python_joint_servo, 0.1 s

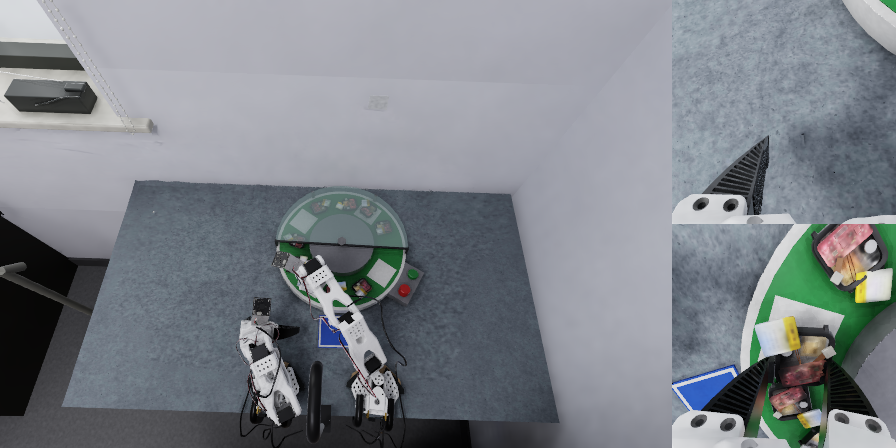R joints -42 42 -52 96 -51, 224 42 65, 7 3 -100, 94 -33 6, 36. L joints -33 -104 89 67 -116, 126 173 40, 56 28 -78, 9 -96 -28, 113. Camera -82 -7 974, 46 0 -89, 4 -100 2
right.servo_j([-0.725, 0.737, -0.905, 1.673, -0.898])
right.gripper.move(0.036)
left.servo_j([-0.583, -1.822, 1.559, 1.164, -2.022])
left.gripper.move(0.113)

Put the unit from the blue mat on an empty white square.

right.servo_j([-0.716, 0.782, -0.880, 1.662, -0.863])
right.gripper.move(0.023)
